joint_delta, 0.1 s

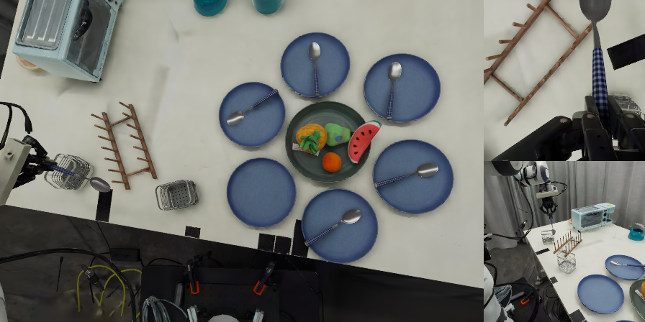R joints 20 22 24 -90 -14 107 -15, 513 398 263, 2 -10 -99, -88 47 -6, 15. Camera 421 -205 926, 13 15 -98, -2 -99 -15

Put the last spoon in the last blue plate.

R476476496462514483462485
